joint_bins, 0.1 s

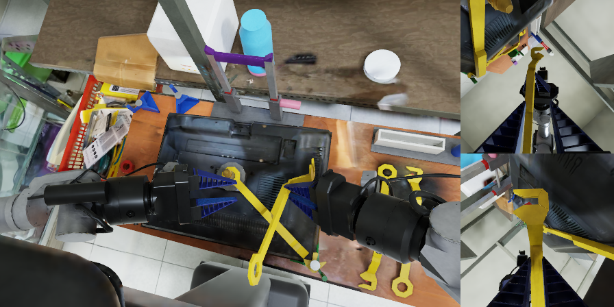R joints -18 -94 51 -123 -165 24 -79, 261 -153 228, 29 78 -56, -70 -23 -67, 18. L joints -19 62 -55 -135 49 9 -35, 239 -46 270, 30 -90 -31, 75 2 66, 37. Camera 179 -173 854, 22 23 -95, 18 -96 -20

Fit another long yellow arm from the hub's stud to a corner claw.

133 138 122 130 132 127 134 0 128 128 128 128 128 128 128 93
